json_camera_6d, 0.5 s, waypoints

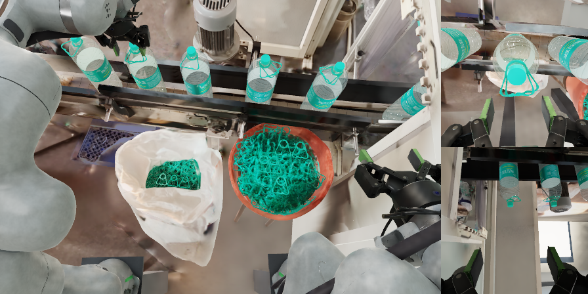R 317 14 591, 0 -58 82, -100 0 1, 88. L -258 -274 885, 0 29 96, 100 1 -1, 68. Camera 1084, 1 -35 -94
{"right": {"position": [0.317, 0.014, 0.591], "rotation": [0.007, 0.816, 0.577, -1.000, 0.004, 0.006], "gripper": 0.088}, "left": {"position": [-0.258, -0.274, 0.885], "rotation": [0.017, -0.958, 0.287, 1.000, 0.015, -0.009], "gripper": 0.068}}

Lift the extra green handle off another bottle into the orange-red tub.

{"right": {"position": [0.316, 0.014, 0.591], "rotation": [0.007, 0.816, 0.578, -1.000, 0.004, 0.006], "gripper": 0.088}, "left": {"position": [-0.257, -0.264, 0.913], "rotation": [0.025, -0.957, 0.291, 1.000, 0.023, -0.012], "gripper": 0.068}}
